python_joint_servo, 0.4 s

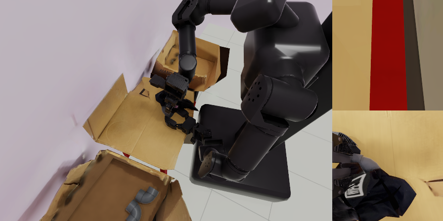R joints -77 -17 113 -111 -155 -33 -74, 318 19 165, 12 -7 -99, -33 -94 3, 9. L joints -18 30 -95 -67 -156 48 -47, 323 13 114, 87 -47 -11, 48 88 1, 58. Camera 231 543 1031, 11 -51 -86, -98 -21 0
right.servo_j([-1.345, -0.292, 1.978, -1.942, -2.704, -0.577, -1.285])
right.gripper.move(0.009)
left.servo_j([-0.306, 0.519, -1.655, -1.166, -2.728, 0.835, -0.827])
left.gripper.move(0.058)

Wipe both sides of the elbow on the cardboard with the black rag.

right.servo_j([-1.338, -0.293, 1.982, -1.944, -2.708, -0.567, -1.281])
right.gripper.move(0.000)
left.gripper.move(0.017)
